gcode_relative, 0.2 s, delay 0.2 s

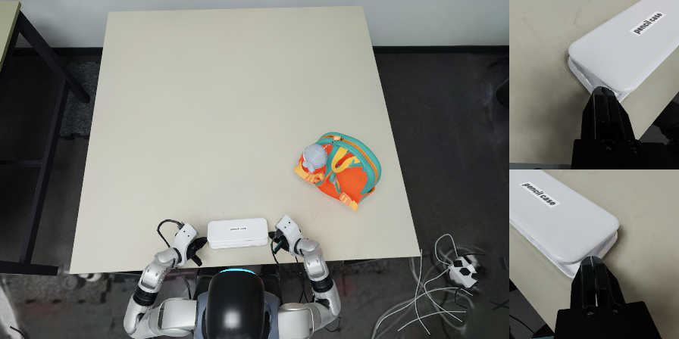R 240 -83 51, 34 71 -62, 79 -58 -22, 0. L 209 132 52, 52 -57 -63, -59 -78 22, 0. Camera 78 -31 1093, 35 1 -94, 7 -100 1

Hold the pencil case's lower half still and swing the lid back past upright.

T1 G91 G1 X-0.8 Y-5.9 Z-1.6 A0.1 B-0.1 C0.0 S0.0
T2 G91 G1 X-7.9 Y0.4 Z-1.7 A-0.2 B-2.3 C0.4 S0.0
